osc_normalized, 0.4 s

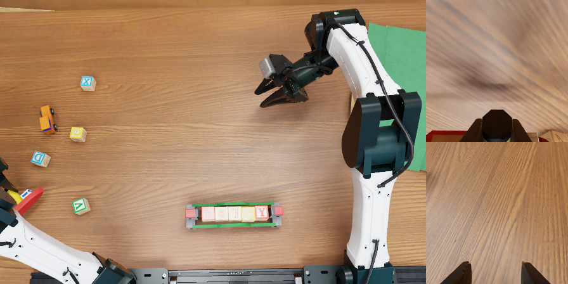R 405 -72 133, -26 78 -57, 96 28 -5, 31. L 209 522 61, -24 -24 -94, 73 -68 -1, 15. Camera 37 37 882, 33 1 -94, -2 -100 -1

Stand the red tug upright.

[0.103, -0.004, -0.032, 0.074, -0.018, 0.002, 0.39, 0.032, -0.133, 0.095, 0.216, -0.012, -0.174, 1.00]
